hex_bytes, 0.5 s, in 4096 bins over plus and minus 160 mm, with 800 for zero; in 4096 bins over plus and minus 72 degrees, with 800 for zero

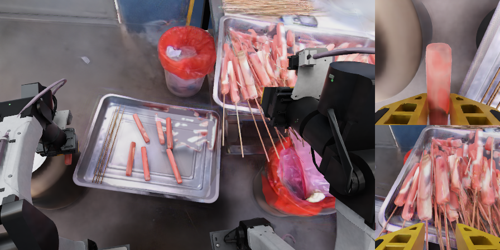R 206 360 281, -6 52 85, 100 0 7, 27. L -313 658 268, -3 100 8, 98 1 20, 16. Camera 996, 6 87 49, 100 -6 0

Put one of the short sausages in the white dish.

800800800800800800B508EB2B78D68228557FDD81
